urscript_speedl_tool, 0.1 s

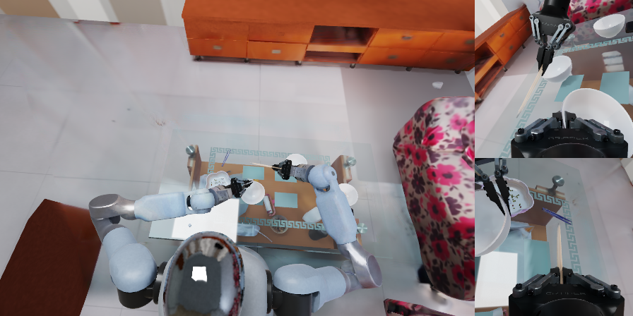R 194 1065 456, -52 73 45, 17 -43 89, 5. L 90 1074 380, 71 53 47, 27 41 -87, 7. Camera 1226, 2 90 43, 100 -2 0

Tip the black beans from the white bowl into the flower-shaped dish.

speedl(in_tool([0.000, 0.000, 0.000, 0.00, 0.00, 0.00]), a=5) # right
rq_move(255) # right
speedl(in_tool([0.058, 0.095, 0.109, -0.38, -0.12, -0.79]), a=5) # left
rq_move(255) # left
